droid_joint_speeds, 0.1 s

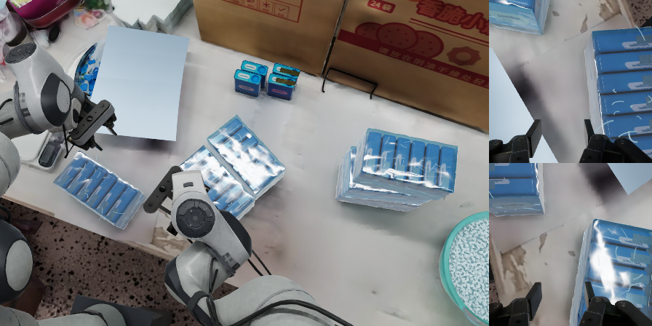R joints 50 3 1 -139 -4 159 -13, 360 129 168, 21 21 -95, 91 -40 11, 53. L joints 21 11 -5 -123 -11 122 137, 495 397 152, -16 -23 -96, -90 43 5, 53. Camera 199 -55 1237, 27 6 -96, 21 -98 0

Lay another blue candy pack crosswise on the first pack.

[0.11, 0.14, 0.02, 0.18, -0.11, -0.04, 0.20, 0.40, 0.08, 0.03, 0.08, 0.04, 0.12, -0.11, 0.02, 0.40]
